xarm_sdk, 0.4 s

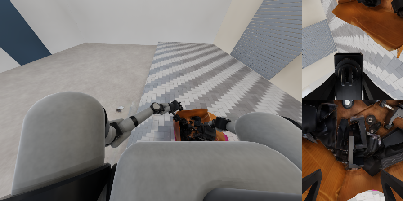R 330 -373 305, -5 -7 -100, 89 -46 -1, 81. L 500 -170 438, 39 -80 -45, 10 53 -84, 33. Base. Camera 64 59 964, 69 -1 -72, 0 -100 0
right.set_servo_cartesian([330.1, -373.3, 304.8, -179.4, 4.9, 62.7])
right.set_gripper_position(761)
left.set_servo_cartesian([499.7, -170.5, 438.5, -118.1, 16.9, -162.7])
left.set_gripper_position(308)
base.move(0.0, 0.0, 0.0)

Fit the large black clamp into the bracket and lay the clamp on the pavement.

right.set_servo_cartesian([323.2, -391.7, 265.7, -179.7, 6.3, 62.1])
right.set_gripper_position(279)
left.set_servo_cartesian([499.8, -170.6, 438.6, -118.0, 16.9, -162.6])
left.set_gripper_position(0)
